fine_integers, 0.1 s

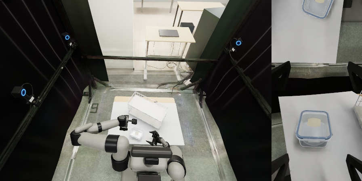R 261 -52 79, 36 85 -39, 93 -37 6, 89. L 304 178 248, 1 0 -100, -100 1 -1, 89. Camera -111 67 1291, 62 2 -79, 4 -100 0
26131,-5248,7946,-18135,-12831,-12535,8940,30360,17772,24761,-22087,22232,-43,8925

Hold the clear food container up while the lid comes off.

25671,-4938,7197,-18267,-12627,-12170,8940,30563,17785,24954,-22089,22228,-41,8925
